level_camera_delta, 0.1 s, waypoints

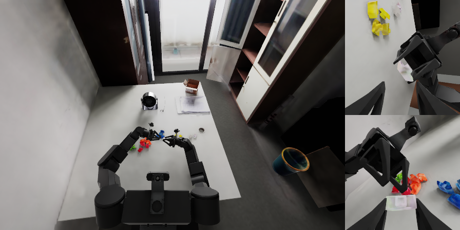R -51 1045 602, -97 8 24, 24 56 79, 38. L -99 1035 608, 91 38 -12, 35 -91 -22, 43. Camera 1158, 1 77 63, 100 -1 0

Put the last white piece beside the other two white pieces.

R546502496495510482495 L432489497511495523515
